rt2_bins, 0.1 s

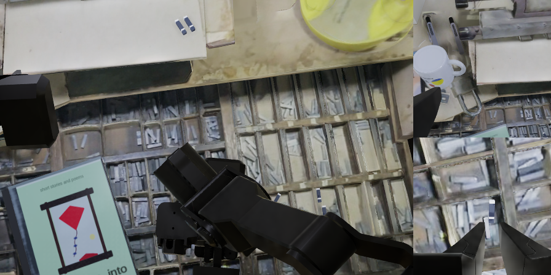R 261 -10 -82, 11 8 -99, 99 -12 10, 11. L 350 224 277, 76 -2 -65, -1 -100 2, 86. Camera 98 12 797, 33 -2 -94, -5 -100 0

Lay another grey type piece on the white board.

0 128 128 124 128 128 127 224 128 128 128 128 128 128 0
